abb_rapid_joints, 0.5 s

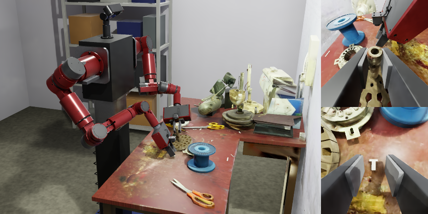R joints 131 -85 22 88 13 -83 -122, 450 -202 29, 52 8 -85, 18 -98 1, 31. L joints -105 -111 143 -81 -18 50 33, 436 -81 99, 26 -81 -53, -96 -19 -19, 17. Camera 948 -1737 860, -32 88 -34, 94 34 0
T_ROB_R: MoveAbsJ [130.9,-84.9,21.9,88.2,12.7,-82.6,-121.8], vmax, fine, tool0;
T_ROB_R: g_MoveTo 31.5;
T_ROB_L: MoveAbsJ [-104.6,-111.0,143.0,-80.7,-17.6,50.4,33.5], vmax, fine, tool0;
T_ROB_L: g_MoveTo 16.9;

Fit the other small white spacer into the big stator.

T_ROB_R: MoveAbsJ [153.1,-100.6,29.0,49.8,45.6,-93.4,-138.8], vmax, fine, tool0;
T_ROB_R: g_MoveTo 31.8;
T_ROB_L: g_MoveTo 7.4;
